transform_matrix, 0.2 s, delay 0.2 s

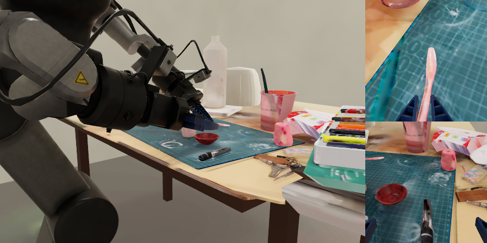R 183 -234 89, 92 24 -31, 25 -97 0, 101. L 426 41 14, 40 -69 -61, -87 -50 0, 12. Camera -142 -729 222, 51 83 -22, 85 -52 0
right matrix: 0.298 0.249 0.922 0.183 0.079 -0.969 0.236 -0.234 0.951 0.003 -0.308 0.089; gripper: 0.101
left matrix: 0.304 -0.866 0.397 0.426 -0.530 -0.499 -0.685 0.041 0.792 -0.002 -0.611 0.014; gripper: 0.012

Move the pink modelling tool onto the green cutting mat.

right matrix: 0.300 0.248 0.921 0.183 0.080 -0.969 0.235 -0.234 0.951 0.003 -0.310 0.089
left matrix: 0.302 -0.867 0.396 0.426 -0.531 -0.498 -0.686 0.041 0.792 -0.003 -0.611 0.014; gripper: 0.031
